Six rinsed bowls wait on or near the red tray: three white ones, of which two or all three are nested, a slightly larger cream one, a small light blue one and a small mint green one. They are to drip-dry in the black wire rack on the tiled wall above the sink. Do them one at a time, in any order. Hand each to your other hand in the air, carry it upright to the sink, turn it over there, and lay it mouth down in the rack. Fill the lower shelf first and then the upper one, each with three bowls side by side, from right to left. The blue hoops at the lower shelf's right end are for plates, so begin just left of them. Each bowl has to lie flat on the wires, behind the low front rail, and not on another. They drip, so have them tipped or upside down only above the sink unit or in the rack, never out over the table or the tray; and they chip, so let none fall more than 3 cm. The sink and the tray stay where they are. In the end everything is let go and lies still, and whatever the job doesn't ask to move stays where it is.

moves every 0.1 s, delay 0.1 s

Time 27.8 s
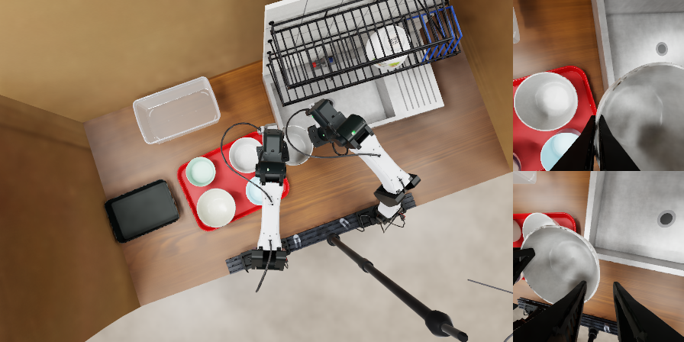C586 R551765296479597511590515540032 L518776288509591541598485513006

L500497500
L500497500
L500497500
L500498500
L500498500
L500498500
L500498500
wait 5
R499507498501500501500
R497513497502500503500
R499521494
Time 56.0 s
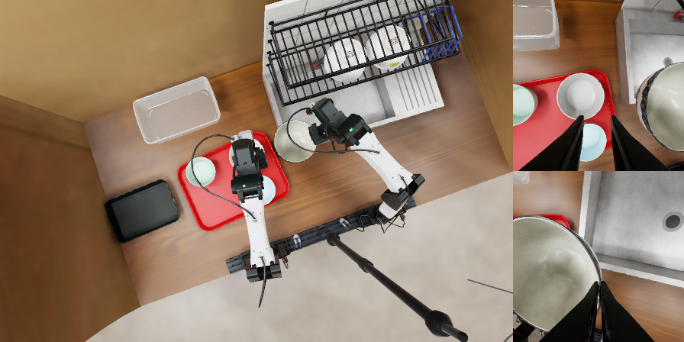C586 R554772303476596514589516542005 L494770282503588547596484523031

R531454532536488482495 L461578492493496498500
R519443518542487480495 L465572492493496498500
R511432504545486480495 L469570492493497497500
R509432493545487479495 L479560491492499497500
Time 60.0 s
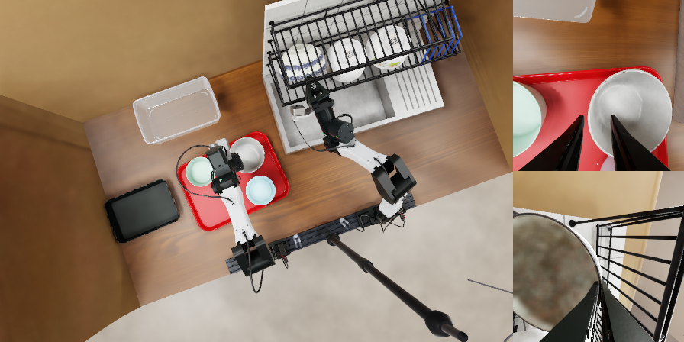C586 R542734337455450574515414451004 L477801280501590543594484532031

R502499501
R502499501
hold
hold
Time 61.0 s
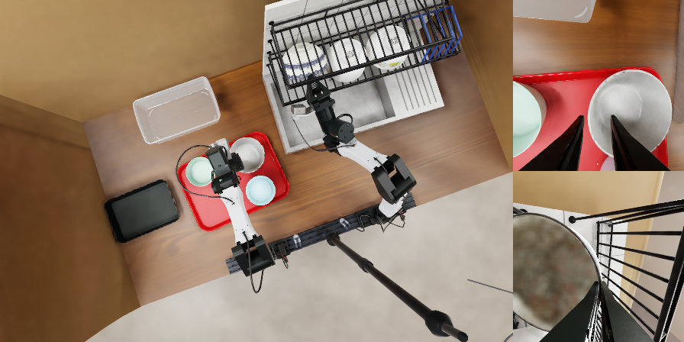C586 R543733338457449575515415450005 L477801280501590543594484532031

R503520485495499497500
R503523484492499496500
R504524483490500495500
R503526483489500495500
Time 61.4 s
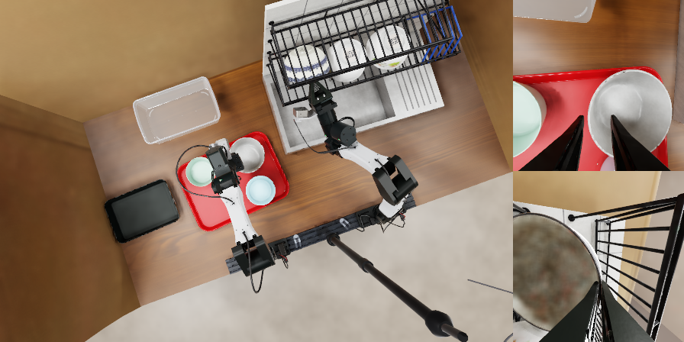C586 R545734335457450575515414451005 L477801280501590543594484532031

R502529482488500495500
R501534484488500495500
R501538485487500495500
R501541486487500495500
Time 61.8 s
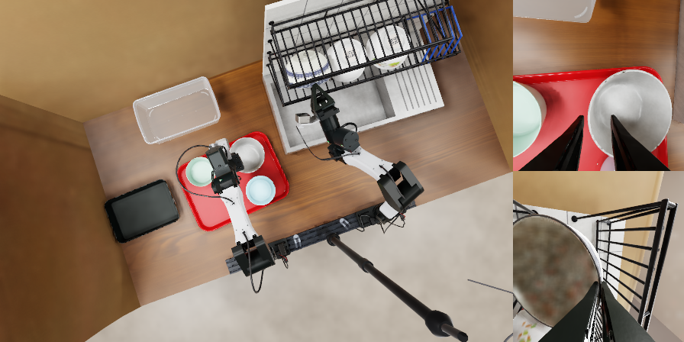C586 R547736330457454578513412455005 L477801280501590543594484532031

R501543487487500495500
R500544488488500495500
R500545490489499495508
R499545491490499496500
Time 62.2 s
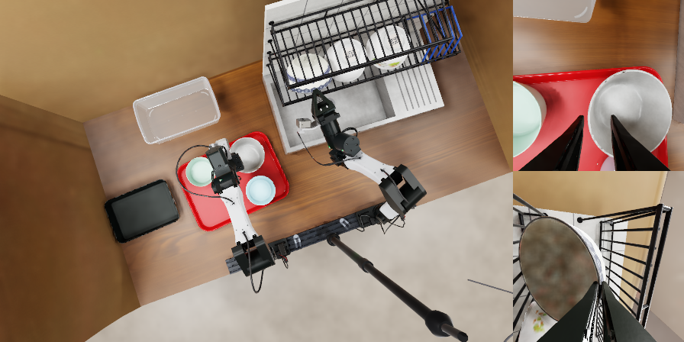C586 R548739327457456579513410457006 L477801280501590543594484532031

R499545492490499495500
R498542494490500495500
R497540496490500495500
R497539497490500495500
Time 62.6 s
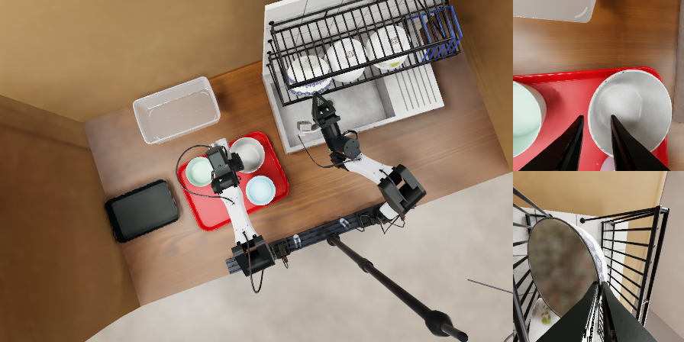C586 R548740326457456579513410458007 L477801280501590543594484532031

R497538497490499495500
R497538497490499495500
R497538497490499495500
R497533498491500495500
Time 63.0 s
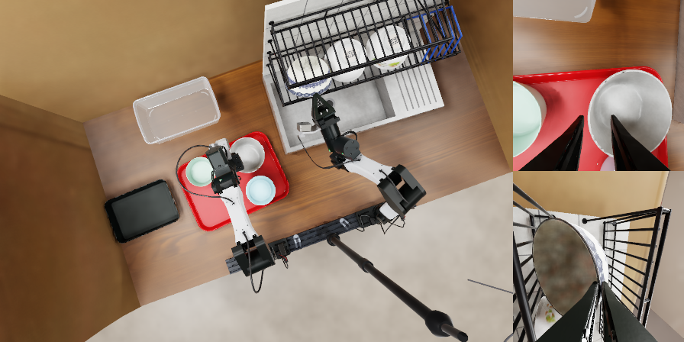C586 R548743325456459580513409460008 L477801280501590543594484532031

R498525500494500496500
R498518501496500497508
R499513502497500498500
R499509503
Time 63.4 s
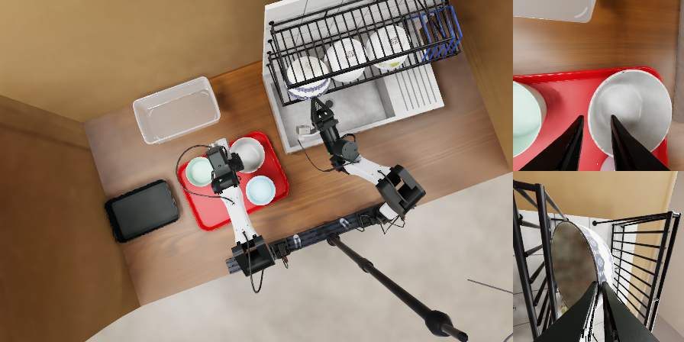C586 R548750325455465582510407466009 L477801280501590543594484532031

hold
R500494500
R500493499
R500493499
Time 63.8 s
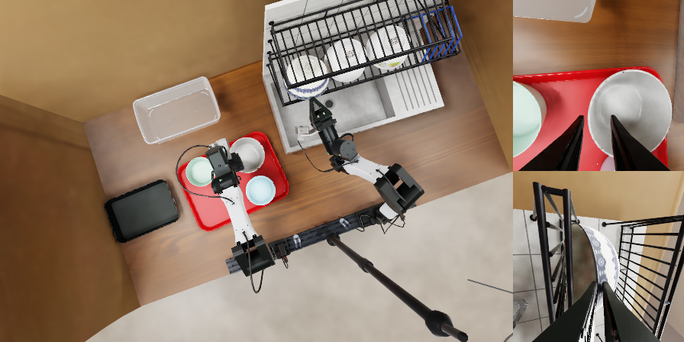C586 R547752325454467583509406467009 L477801280501590543594484532031

R500493499
R500493499
R500493499
R500493499
R500494499
R500494499
R500501498497500499518
R500508496492500498518
R501514492486500497510
R503512486483499498500
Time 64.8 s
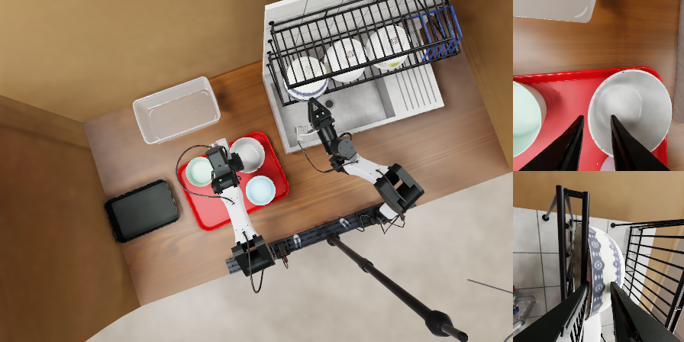C586 R547756326454477585503403475026 L477801280501590543594484532031

R508507476481500498500
R512495468481500499500
R510475476481501501500
R507460489480501502500
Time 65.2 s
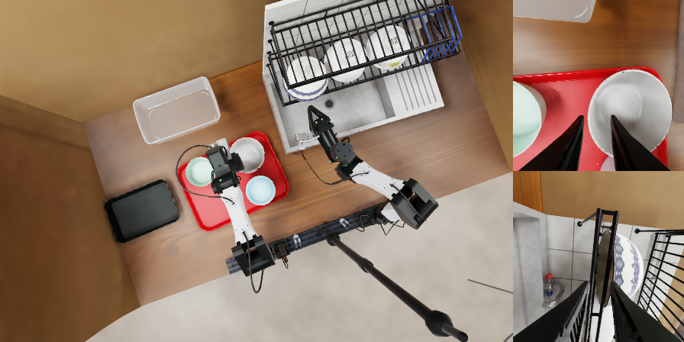C586 R548763319453502588492400498026 L477801280501590543594484532031

R502454500485502505500
R499448503491501509500
R501460502496501509500
R501473501499500508500
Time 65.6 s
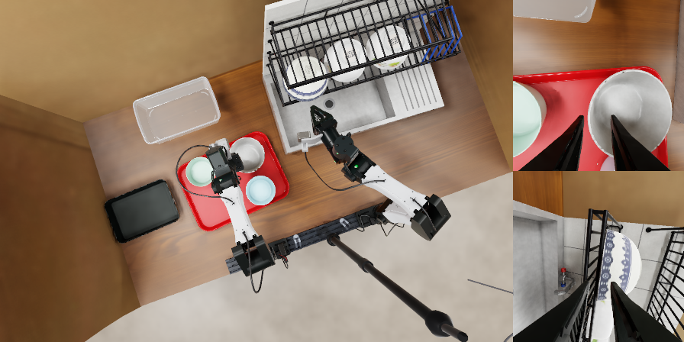C586 R548755318455522586488403519026 L477801280501590543594484532031

R502480499501500507500
R501482499501500506500
R501482499501499505500
R502482499501499505500
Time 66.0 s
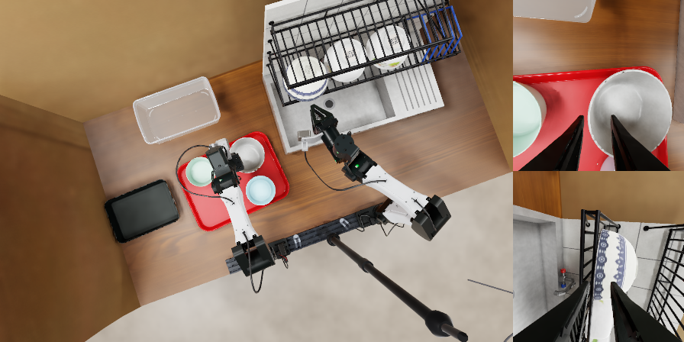C586 R548755318455522586490402520026 L477801280501590543594484532031

R501483498501499504500
R501486499501499504500
R501493500
hold
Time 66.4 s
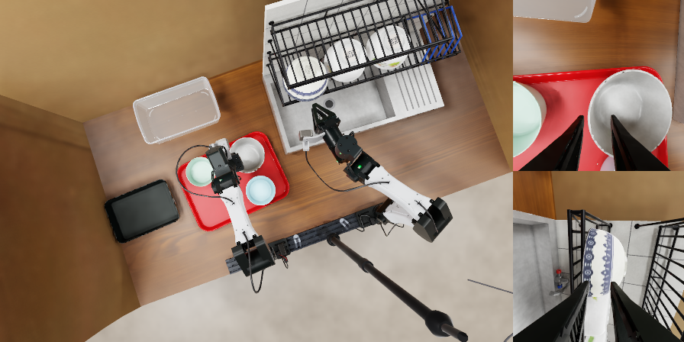C586 R549750318454519587494402518026 L477801280501590543594484532031

hold
R499502500
hold
hold
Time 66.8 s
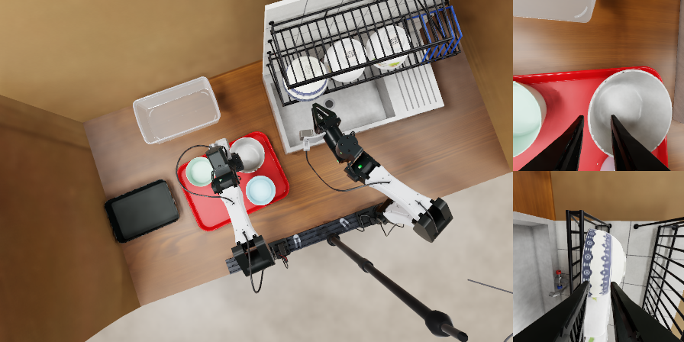C586 R549750318454519586494402519026 L477801280501590543594484532031

hold
R499502507 L499508498
R499502514 L497516497
R496503522 L496523498
R491509525 L495526500
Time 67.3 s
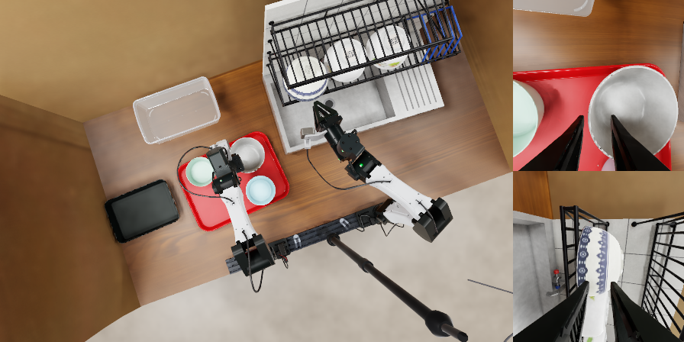C586 R550748321454518587496402518026 L477805279501591542593484532031

R488513526 L497524501
R487513526 L498520502
R488510523 L498510503
R490510521 L498504503
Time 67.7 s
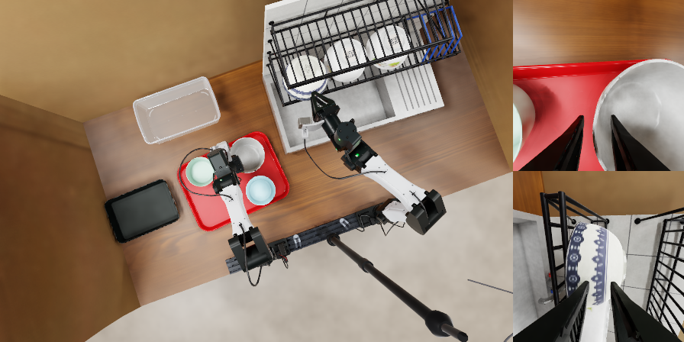C586 R547749329454518587496402519026 L476812278501591541593484533031

R492510514 L498500503
R494511509500499497500 L498499503
R495510504500499497500 L498499503
R495509504 L498499503
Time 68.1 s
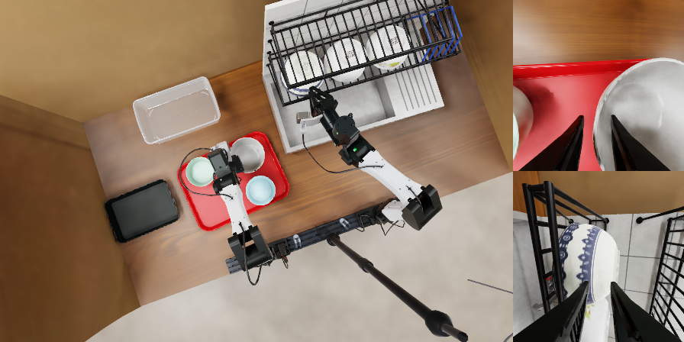C586 R546750332454519587496402519026 L476813279501591541593484532031

R496509504500500497500 L498499502
R496509504
R497508503
R498505501
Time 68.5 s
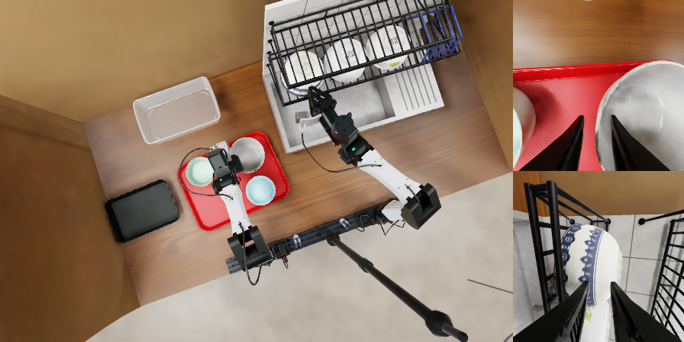C586 R546751332454519587495402519026 L476812279501591542593484532031

R499502500
R499502500
R499502500
R499502500
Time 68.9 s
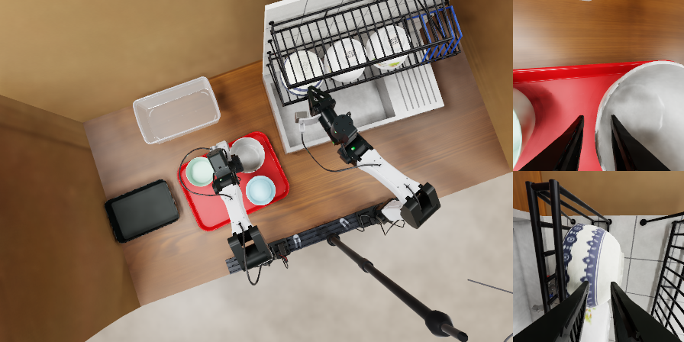C586 R545752333454519587494402519026 L476812279501591542594484532031

R500502500
R500502500
R500502500
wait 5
R503499491500500500507 L500500500500500500468
R506498482500500500507 L500500500500500500468
R513497461498502501500 L500500500500500500490
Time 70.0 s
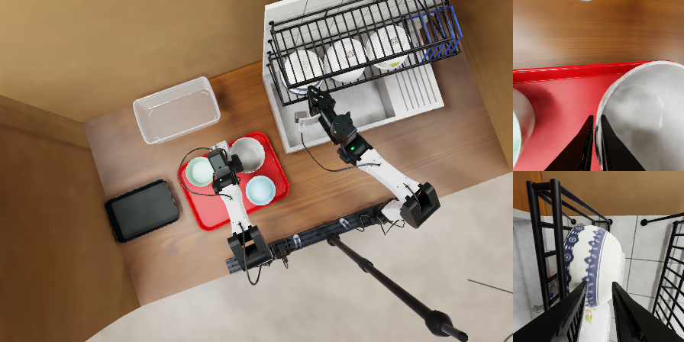C586 R545752332454520586493402519033 L476812279501591542594484531005

R519494440496503502500 L500500500500500500495
R521494432488511508500 L500500500500500500495
R523499435480519514500 L500500500500500500495
R521507455473527518500 L500491500
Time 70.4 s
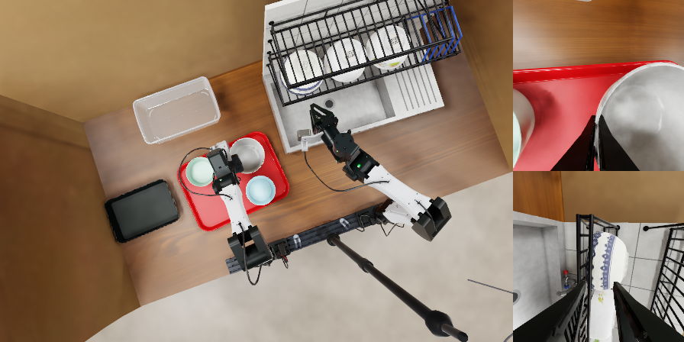C586 R548754311457532585493406532033 L476812279501591543594484531005

R519507473471532521500 L500483500
R512493490474535526500 L502462501
R504489496475535528500 L502442504
R501495496473534527500 L512424513506501503495
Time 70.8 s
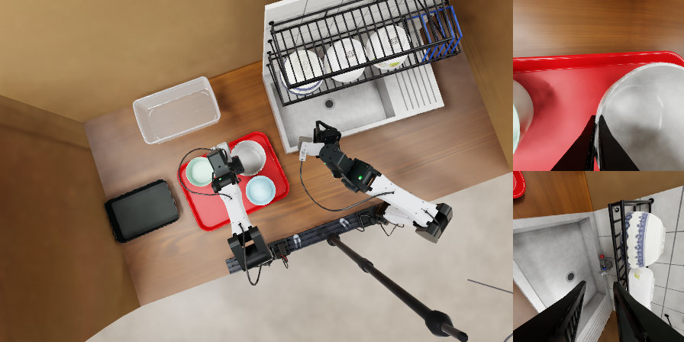C586 R554759303479558578514422562033 L477810275505594534593483533005

R497498495473533527500 L521414520510502505495
R494499494472533528500 L544424522510505504495
R493501493471532528500 L559438521508507503495
R493504493470532527500 L567450518506507502495
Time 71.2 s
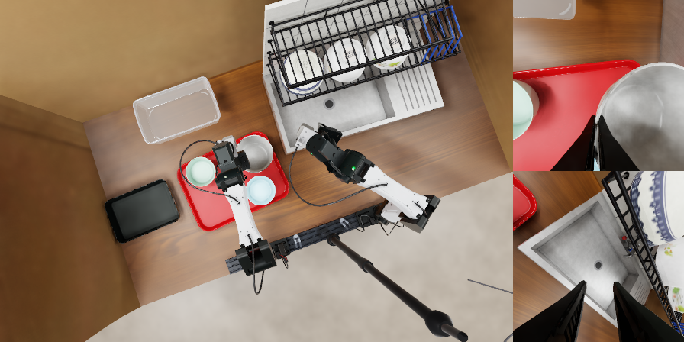C586 R554760301491578562547448572033 L489791281506593537596484524005

R493505492469532526500 L567453517506506502495
R491506490468531525500 L558454515507503502495
R490507489467530524500 L550457514506502501495
R490506488468527522500 L534466510505500501495
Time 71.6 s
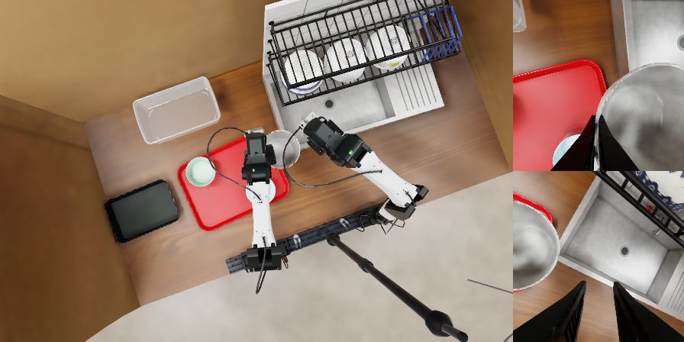C586 R554763300492591540573478565033 L509783285510592538598484514005

R490506488470525520500 L523474509504499501495
R490503488476519516500 L511484505502497501495
R491501489481515513500 L504489503502497502495
R493499491488509509500 L501489503503497502495
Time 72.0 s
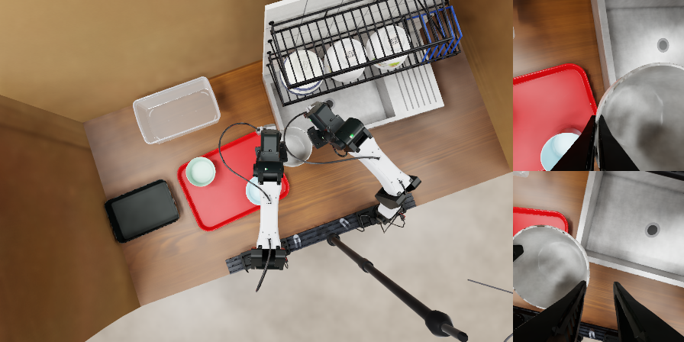C586 R552765298483597516589508546033 L517778287511591539598483512005

R496498493493505506500 L501488503503498501495
R499498494496503504500 L502488503503499501495
R500498496497502502500 L502488503503499501495
R501498497498502502500 L502489502
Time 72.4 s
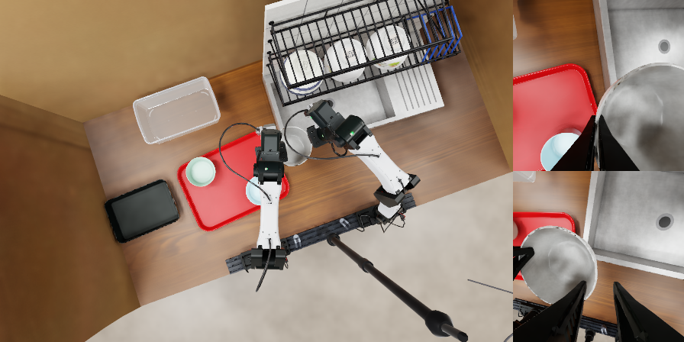C586 R551765297480597512590513542033 L517777288509591540598484513005

R501498497 L501492501
R502498497 L500495500
R502498498 L500495499
R502498498 L500496499
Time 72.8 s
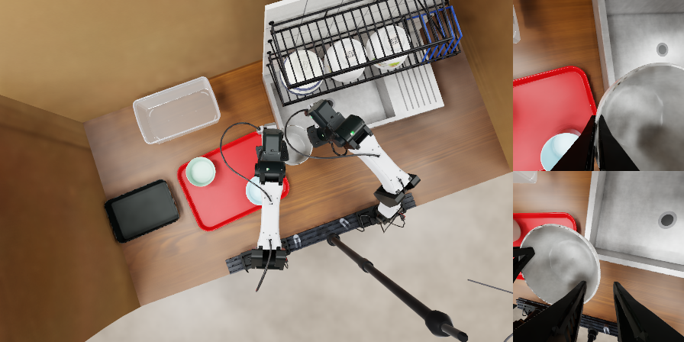C586 R550765297479597511590515541033 L517776288509591541598485514005

R502498498 L500497499
R502498498 L501497500
R502498498 L501497500
R502497499 L500497500
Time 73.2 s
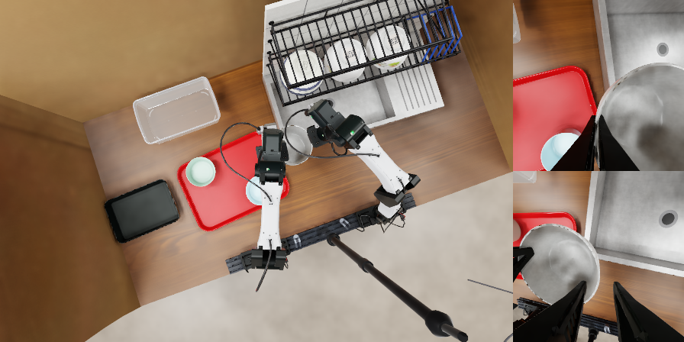C586 R551766296479597510590515540033 L517776288508591541598485514005

R501497499 L500497500
R501497499 L500497500
L500497500
L500497500
